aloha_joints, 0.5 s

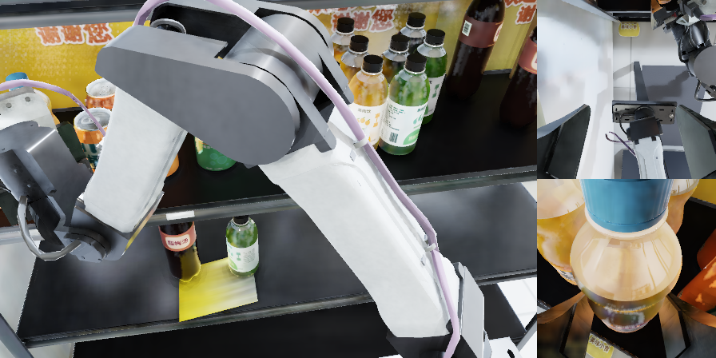R joints 61 128 65 48 33 8, 343 207 51, 87 44 -21, 45 -89 1, 61. L joints 17 71 101 -93 7 14, 188 276 311, 46 1 -89, 2 -100 0, 87. Camera -164 -32 486, 72 -11 -69, -16 -99 0
[0.305, 1.234, 1.755, -1.629, 0.125, 0.251, 1.00, 1.068, 2.226, 1.130, 0.842, 0.585, 0.134, 0.70]

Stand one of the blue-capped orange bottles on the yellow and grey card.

[0.305, 1.234, 1.755, -1.629, 0.125, 0.251, 1.00, 1.074, 2.156, 1.112, 0.797, 0.590, 0.132, 0.23]
